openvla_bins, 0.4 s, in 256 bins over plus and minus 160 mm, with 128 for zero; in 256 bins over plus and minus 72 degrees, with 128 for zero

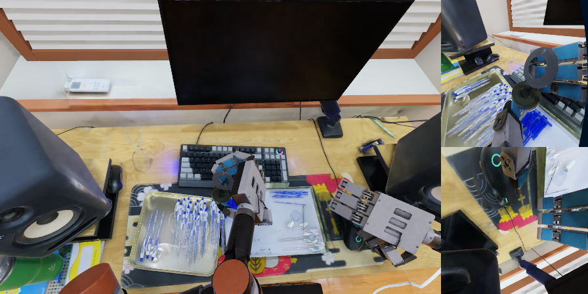R 386 202 638, 17 7 98, 52 84 -15, 42, tips -99 -61 139, -103 -117 138, -77 -133 135, -50 -149 131. L 8 138 632, -81 20 54, 5 -91 41, 37, tips -100 59 139, -107 128 140, -66 119 127, -38 131 119. Camera 722, 5 -49 -87

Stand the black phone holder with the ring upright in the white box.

128 128 128 128 128 128 77 128 128 128 128 128 128 128 128 128 128 128 128 198 165 121 126 138 140 62 128 128 128 128 128 128 128 128 128 128 128 128
